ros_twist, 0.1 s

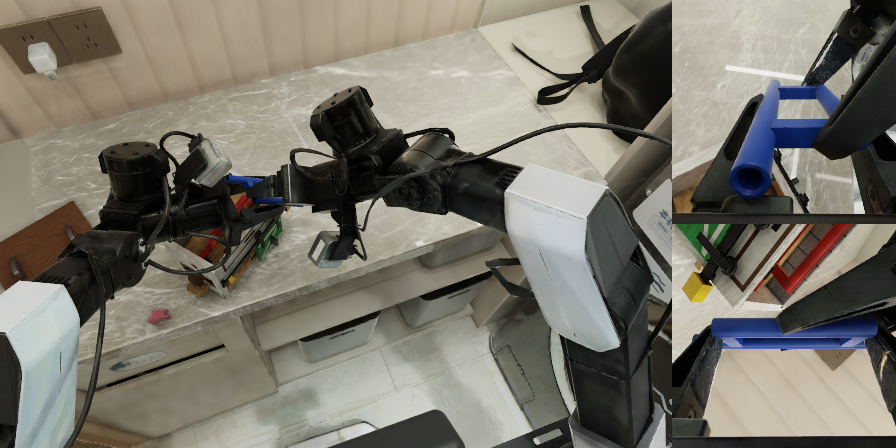R 443 -27 167, 48 62 -63, -13 75 64, 87. L 454 -13 161, 18 -94 -30, -98 -19 2, 49. Camera 81 10 675, 49 -16 -85, -31 -95 0

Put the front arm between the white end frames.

right_twist: {linear: {x: -0.005, y: 0.006, z: -0.009}, angular: {x: -0.05, y: 0.01, z: -0.02}}
right_gripper: {position: 0.046}
left_twist: {linear: {x: 0.000, y: 0.001, z: 0.005}, angular: {x: 0.00, y: 0.00, z: 0.00}}
left_gripper: {position: 0.063}
